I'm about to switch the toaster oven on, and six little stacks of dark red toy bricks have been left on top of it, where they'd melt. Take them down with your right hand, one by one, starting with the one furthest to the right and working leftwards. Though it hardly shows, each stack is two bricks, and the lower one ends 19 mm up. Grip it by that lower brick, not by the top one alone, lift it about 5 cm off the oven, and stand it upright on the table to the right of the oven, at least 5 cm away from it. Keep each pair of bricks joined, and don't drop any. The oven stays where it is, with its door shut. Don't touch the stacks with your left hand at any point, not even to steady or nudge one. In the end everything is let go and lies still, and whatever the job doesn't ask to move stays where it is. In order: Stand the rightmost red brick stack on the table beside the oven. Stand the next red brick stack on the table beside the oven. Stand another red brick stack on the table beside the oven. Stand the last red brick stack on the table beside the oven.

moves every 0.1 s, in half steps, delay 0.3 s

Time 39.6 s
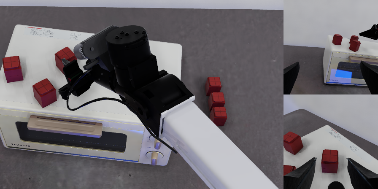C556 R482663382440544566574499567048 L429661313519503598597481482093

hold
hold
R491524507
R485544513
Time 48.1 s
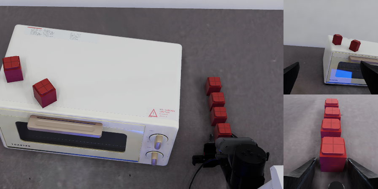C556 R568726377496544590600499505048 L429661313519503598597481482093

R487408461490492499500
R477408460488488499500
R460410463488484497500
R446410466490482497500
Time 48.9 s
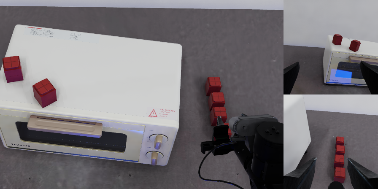C556 R558684366486545588599498516048 L429661313519503598597481482093

R441468488492488495500
R439470490494490498500
R438474494494490498500
R438476494494490498500
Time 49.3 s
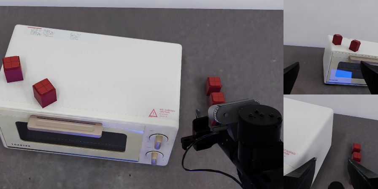C556 R544673362477550584596497527048 L429661313519503598597481482093

R436478496494490498500
R434480496494490498500
R434482498494490498500
R434484498494490498500
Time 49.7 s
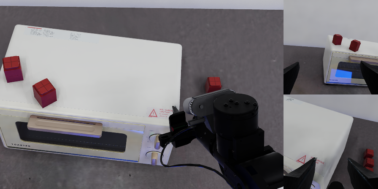C556 R532669361472553580594497535048 L429661313519503598597481482093

R432488500494490500500
R432490500494490500500
R432492500496490498500
R432492500496490498500
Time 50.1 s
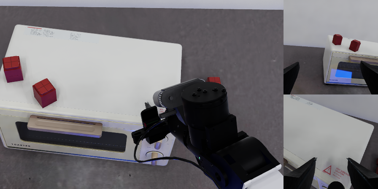C556 R518665360466555576591497542048 L429661313519503598597481482093

R432494502496490498500
R434494502496490498500
R432496502496492498500
R432498504494492498500
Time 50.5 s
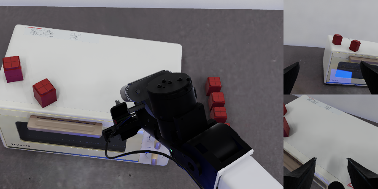C556 R505664360461557572587497549048 L429661313519503598597481482093

R432500504494492500500
R432502502496494500500
R436502502496494498500
R446502502
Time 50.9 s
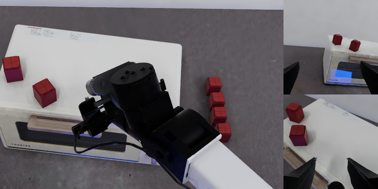C556 R492663361457559568584498555048 L429661313519503598597481482093

R458502503498498498500
R476502500
R480502501
R480500503498500500500
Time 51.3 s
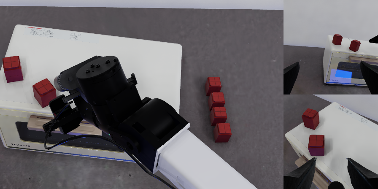C556 R481663361455560566582498558048 L429661313519503598597481482093

R476502502
R480504501
R482504501
R484502501
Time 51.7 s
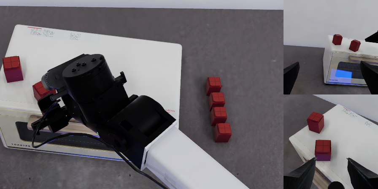C556 R477663362454561565581498558048 L429661313519503598597481482093

R484502501
R486504501
R490504501
R496504502
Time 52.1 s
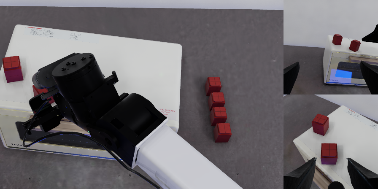C556 R474663362454561565581499559048 L429661313519503598597481482093

hold
hold
hold
hold
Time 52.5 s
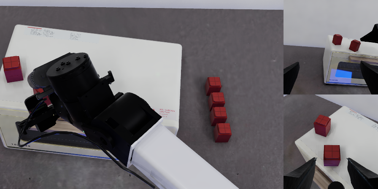C556 R473663362454561565581499558048 L429661313519503598597481482093

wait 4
R491520509500498500500
R485540521
R482554529
R482556529
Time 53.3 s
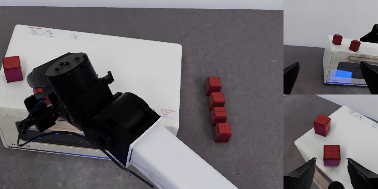C556 R472664362454561565581499558048 L429661313519503598597481482093

R484540523
R487530519
R491514511502498500460
R498504506500498500460
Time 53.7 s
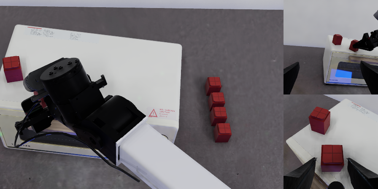C556 R469674367455562565582498558048 L429661313519503598597481482093

R500498502500498500466
R500498502500498500471
R500502502500498500471
R500500502500498500471
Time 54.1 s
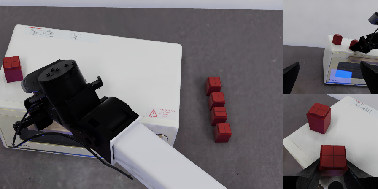C556 R468676368455562565581498558031 L429661313519503598597481482093

R500474502
R500448500
R502430498
R502434496
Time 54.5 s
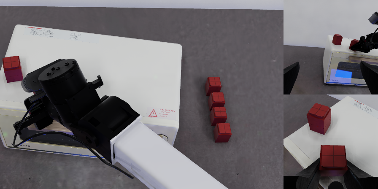C556 R468675368455562564581498559031 L429661313519503598597481482093

R502470494
R502500494
R500512496
R498506498
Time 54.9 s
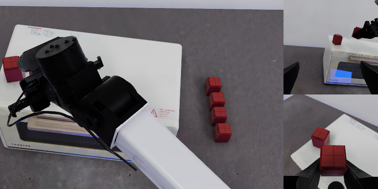C556 R468661369454560565581499559031 L429661313519503598597481482093

hold
hold
hold
hold
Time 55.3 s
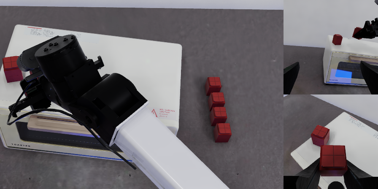C556 R468663368455562564581498559031 L429661313519503598597481482093

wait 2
R528500500
R556500500500502500490
R572492501502506502490
R576484505506508504490
R572488503504506504490
R570492503504506504490
R572490503504508502490
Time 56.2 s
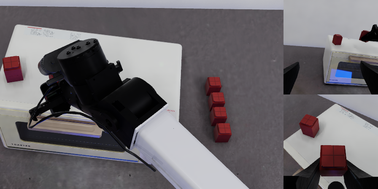C556 R480664368457563565583498556031 L429661313519503598597481482093

R572490501504510502490
R572492501502510502490
R572494501502510502490
R572496501502510502490
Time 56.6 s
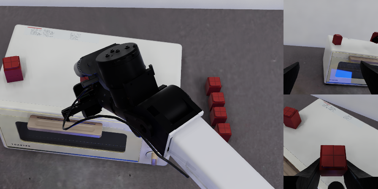C556 R494664368461562567586498552031 L429661313519503598597481482093

R572498499504510502490
R572498499504510502490
R572500501504512502490
R572502501502512502490
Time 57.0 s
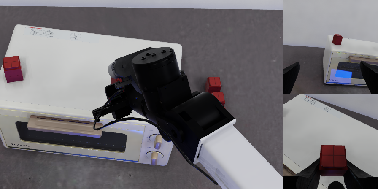C556 R508665368466563570589498545031 L429661313519503598597481482093

R570504501502512502490
R570508499502512502490
R570510499504512502490
R570512499504512502490
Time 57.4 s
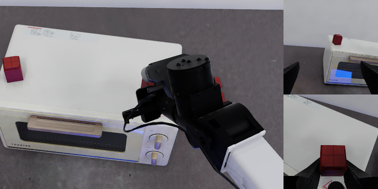C556 R522667368471563572592498538031 L429661313519503598597481482093

R568512500504510502490
R566516500504510502490
R564520498504512502490
R562526498504512500490
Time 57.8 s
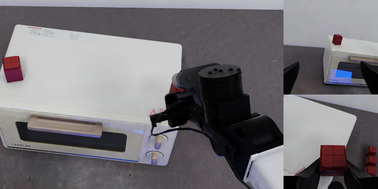C556 R537672368478563575596499529031 L429661313519503598597481482093

R560528500504512500490
R558532500504510502490
R556534500504510502490
R550538501504510502490
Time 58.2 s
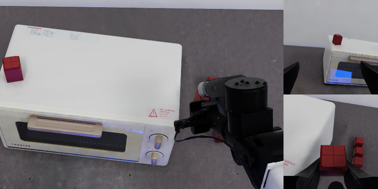C556 R548678367484563576598498522031 L429661313519503598597481482093

R546540501504510500490
R542546503506510500490
R538552502504510500490
R534554502504510500490
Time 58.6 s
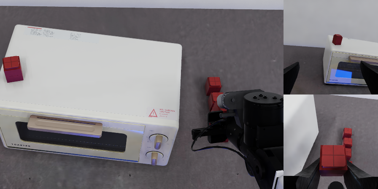C556 R559688367490563577599499514031 L429661313519503598597481482093

R530554504506510500490
R526558504506510500490
R524558504504510500490
R520558503504510500490
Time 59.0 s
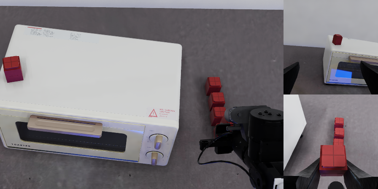C556 R564699367494563577600498509031 L429661313519503598597481482093

R516560505506510500490
R512558505506506502490
R508548505506504502490
R504532504506502502490
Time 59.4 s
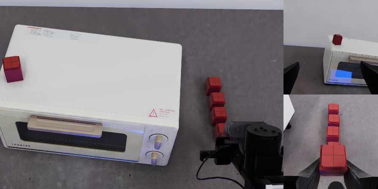C556 R567713366498563578600498505031 L429661313519503598597481482093

R502526502
R502522502
R502520502
R502516502
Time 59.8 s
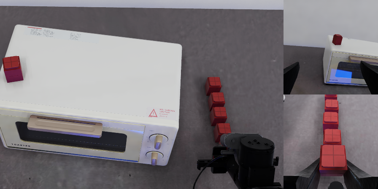C556 R568722367498562578600498503031 L429661313519503598597481482093

R502512500
R502512498
R502510498
R502510500
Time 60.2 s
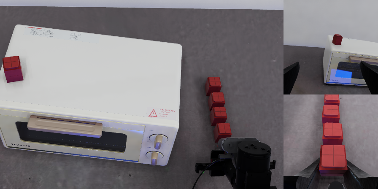C556 R568726367498562579600498503031 L429661313519503598597481482093

R502510500
R500504498502502500519
R500504494498502500519
R502504494498502500516
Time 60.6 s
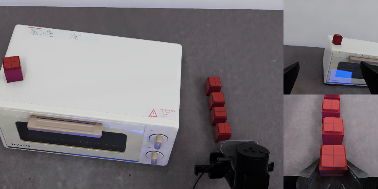C556 R568728368498561580600498503031 L429661313519503598597481482093

R504502496
hold
R502500498
hold
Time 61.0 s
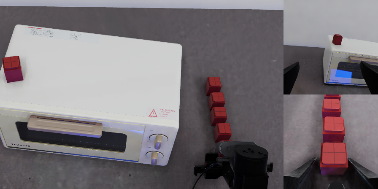C556 R568728367498561579600498503048 L429661313519503598597481482093

hold
hold
hold
hold
R501454490
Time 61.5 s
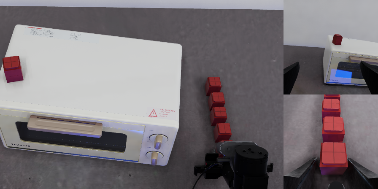C556 R568728367499561579600499503048 L429661313519503598597481482093

R501408484
R497378486
R491384483500498500500
R477390480498496502500
R467392482500494502500
R451394487502494500500
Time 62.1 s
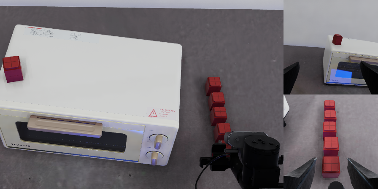C556 R567705364499559581600499503048 L429661313519503598597481482093

R441400490504494500500
R430412495506494500500
R426422499506494502500
R430438501504496502500
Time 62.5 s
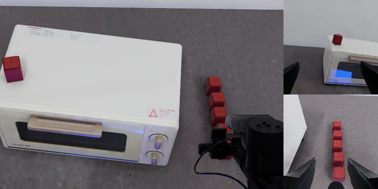C556 R559687362495557582600499507048 L429661313519503598597481482093

R438450502504496500500
R440462504504496500500
R437464506506496500500
R433466508508496501500
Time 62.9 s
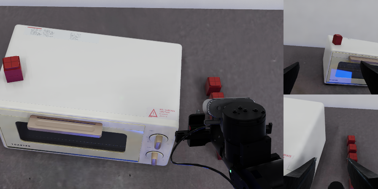C556 R545675362491555583599500511048 L429661313519503598597481482093

R433468510508496501500
R433472510506496502500
R431472510506498502500
R429476509506496502500
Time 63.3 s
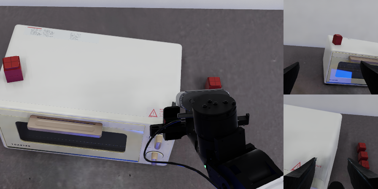C556 R532670363488552585599499515048 L429661313519503598597481482093

R429478511508496501500
R431482512508496501500
R429482513508496503500
R429482513508496503500
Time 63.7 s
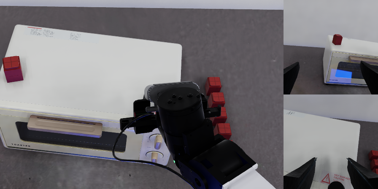C556 R519666365485549586598499518048 L429661313519503598597481482093

R427482513508496503500
R427486513508496503500
R427488513508496503500
R427490513508496503500
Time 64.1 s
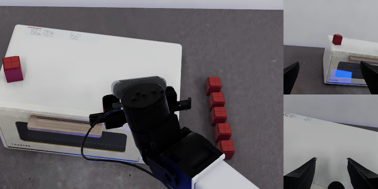C556 R505665367482546587598499521048 L429661313519503598597481482093

R427490513508496503500
R427490513506496502500
R427490513506498502500
R427494513506498500500
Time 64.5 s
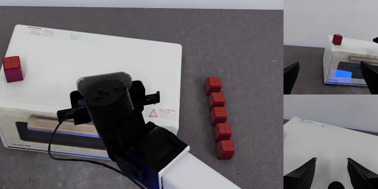C556 R491664369479542588597499524048 L429661313519503598597481482093

R427498511504496500500
R429498511504496500500
R429498511
R455500507
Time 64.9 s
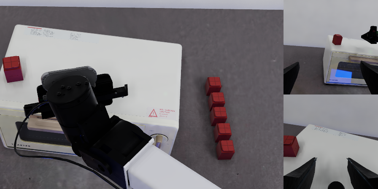C556 R477663371476539589596499526048 L429661313519503598597481482093

R460504505502498498500
R459498509
R453500507
R470506500
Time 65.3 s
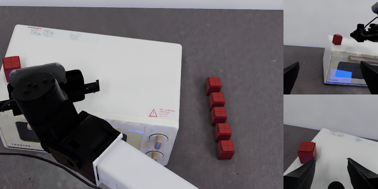C556 R467662373475538589596499527048 L429661313519503598597481482093

R478504503
R480500505
R478502503502498500500
R478508501
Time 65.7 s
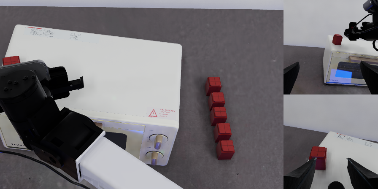C556 R461662374474537589596499528048 L429661313519503598597481482093

R478504503
R478502503
R480504501
R484506501
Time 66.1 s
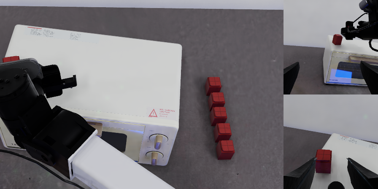C556 R458662375474536590596499528048 L429661313519503598597481482093

R490506501
R494504502
R496504500
R498504500
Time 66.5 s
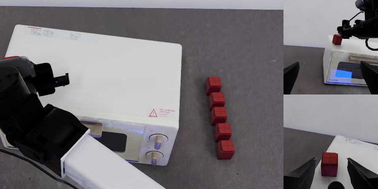C556 R455662375473536589596499529048 L429661313519503598597481482093

R498506500
R496506500
R496502500
hold
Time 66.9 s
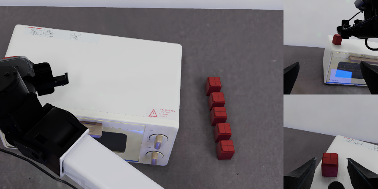C556 R455662375474536589596499529048 L429661313519503598597481482093

hold
hold
hold
R497520512
